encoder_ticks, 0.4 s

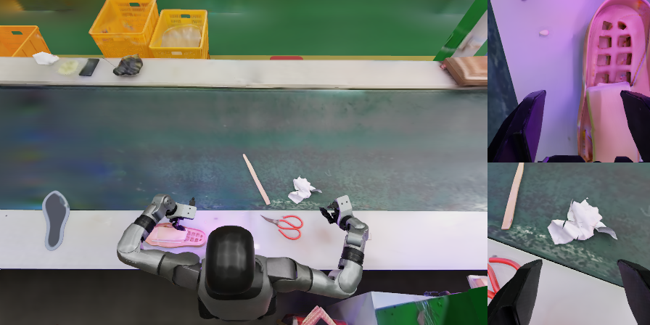R joints 8 -71 -27 14 47 30 50, 271 -363 128, 77 29 -57, 34 -94 -2, 59. L joints -55 88 -57 -5 -23 3 -74, 228 200 69, -9 -33 -94, -98 21 2, 59. Camera -145 -22 1052, 56 -1 -83, 0 -100 1
2145,1244,1740,2210,2588,2386,2622,59,1422,3051,1396,1993,1781,2085,1208,59

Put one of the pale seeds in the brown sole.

2145,1244,1740,2210,2588,2386,2622,60,1260,2784,1300,1907,2003,2403,1173,24
